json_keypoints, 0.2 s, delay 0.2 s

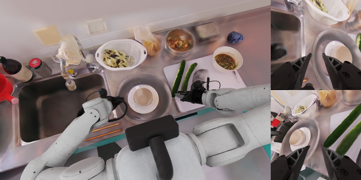R 275 -265 320, 56 47 -69, 16 -87 -46, 40. L 341 71 313, 42 -32 -85, -6 -94 32, 40. Camera 30 52 1140, 37 -11 -92, -29 -96 0
{"right": {"points": [207.9, -321.1, 402.4, 269.6, -238.9, 333.7, 279.5, -291.0, 306.1]}, "left": {"points": [290.5, 108.7, 414.7, 339.5, 42.4, 322.5, 343.3, 98.8, 303.4]}}

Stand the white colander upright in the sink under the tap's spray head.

{"right": {"points": [202.8, -346.1, 438.8, 264.7, -264.6, 369.4, 274.2, -316.7, 342.2]}, "left": {"points": [352.3, 102.3, 425.6, 417.5, 35.5, 343.0, 398.8, 91.2, 310.5]}}
